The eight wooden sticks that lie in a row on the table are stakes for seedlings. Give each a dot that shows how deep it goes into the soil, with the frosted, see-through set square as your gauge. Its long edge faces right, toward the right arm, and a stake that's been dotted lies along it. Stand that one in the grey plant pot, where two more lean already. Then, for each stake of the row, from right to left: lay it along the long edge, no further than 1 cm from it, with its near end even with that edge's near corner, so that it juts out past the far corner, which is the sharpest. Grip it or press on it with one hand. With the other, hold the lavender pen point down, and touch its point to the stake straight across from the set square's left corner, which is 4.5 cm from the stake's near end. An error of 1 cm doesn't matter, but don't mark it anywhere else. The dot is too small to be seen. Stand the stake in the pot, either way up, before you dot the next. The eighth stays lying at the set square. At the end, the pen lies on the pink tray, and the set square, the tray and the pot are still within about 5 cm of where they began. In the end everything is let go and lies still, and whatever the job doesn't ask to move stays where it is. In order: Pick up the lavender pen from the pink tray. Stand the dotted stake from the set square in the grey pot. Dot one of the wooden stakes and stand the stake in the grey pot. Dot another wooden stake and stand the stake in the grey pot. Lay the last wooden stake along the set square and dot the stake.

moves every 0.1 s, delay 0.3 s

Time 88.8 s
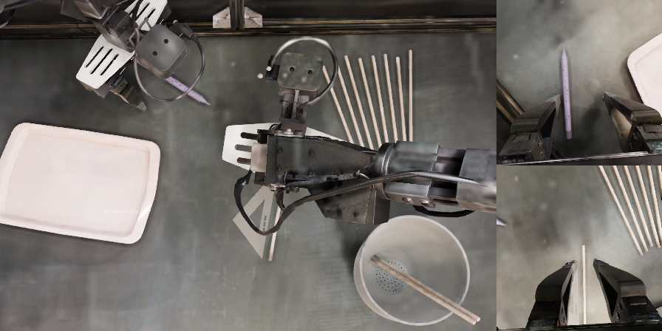C573 R514671308506593535598500483024 L467675335529593479444499417065

R501510499 L500501499500500500493
R501512499
R501512500
R502513500 L500502500
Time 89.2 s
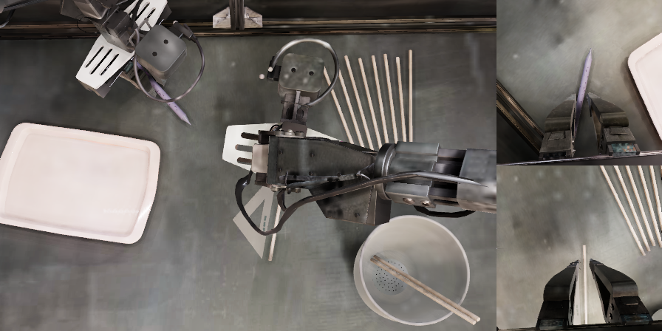C573 R514672309505593535598501482012 L467676335529594479444499417015

R501513499 L500503501
R502514499 L501504500
R502512499 L500504499
R502509499 L501503499
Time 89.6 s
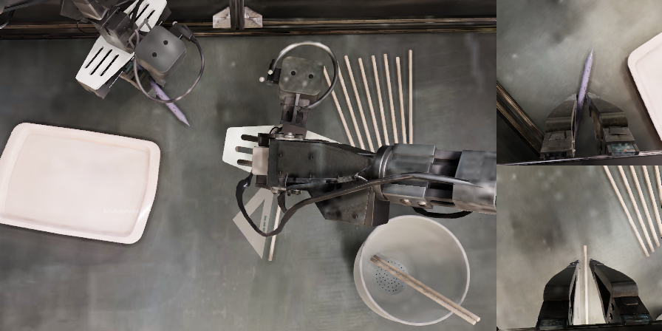C573 R514673309505593535598502482012 L467676335529594479444499417014

R502507500 L500503499
R501506499 L500503500
R502506499 L500503499
R502506499 L500503499
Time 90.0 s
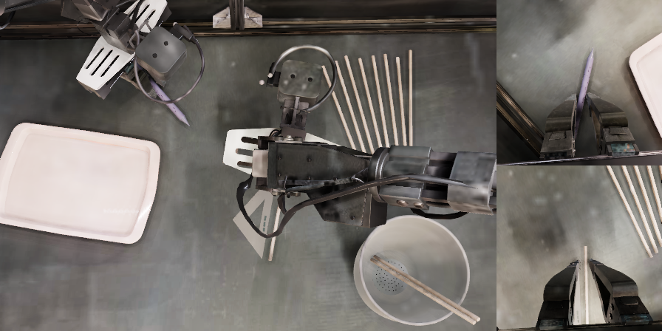C573 R514675309505593535598502482012 L467676335529594480444499417014

R501504500 L500503499
R500503499 L500502499
L500502499
L499503499
L500502499
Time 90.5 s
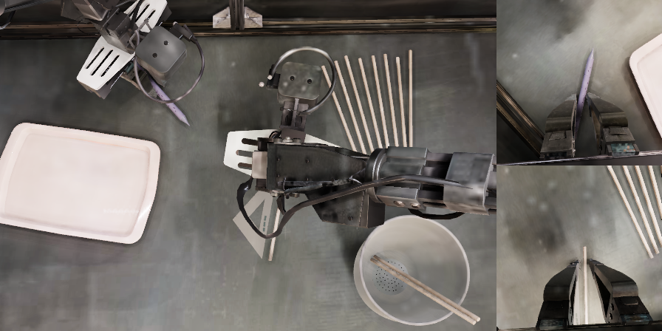C573 R514676309506593535598501482012 L467676335529593480444499417014

L499502499
L499502499
R500500500500500500488 L499501500500500500486
R500500499500500500488 L499500500500500500486
L499500499500500500492
L499499500500500500492
L499500499500500501492
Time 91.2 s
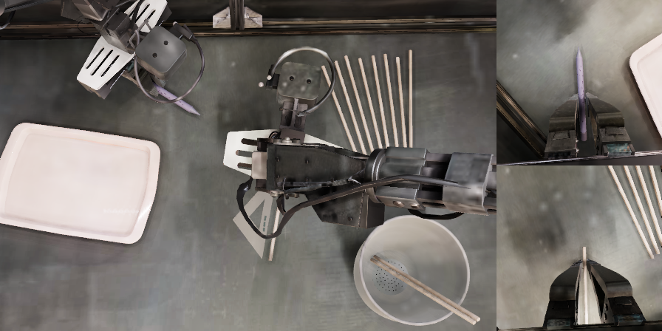C573 R514677309506593536598501482003 L467676335529593480444499417009

hold
R502495500 L499493499
R503490500 L499486498
R505482500 L501475494
R505474500 L505462492
R502476502 L507466493
R500483503 L507475497502501498492
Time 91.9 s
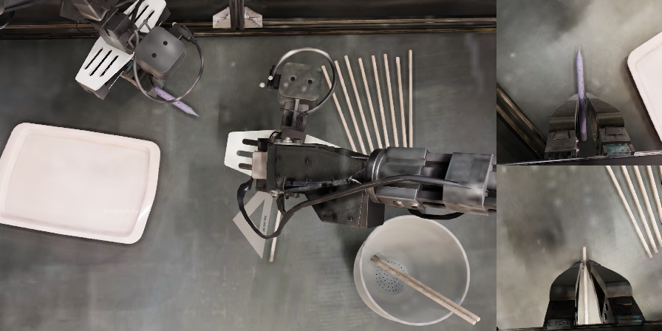C573 R515676308507594535598500481003 L466676334528594478444497417009

R499488503 L505483501502501498492
R500489503 L505485502502500498492
R500490503 L505485503503500498492
R499490503 L505485503503500498492
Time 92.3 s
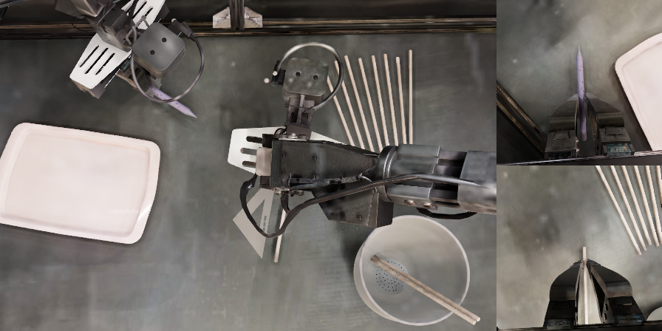C573 R516673308508594534598499481003 L466671332527594477444496417009

R499492503 L505488503502500498492
R499496502 L503492501
R500498502 L502496500
L501498501
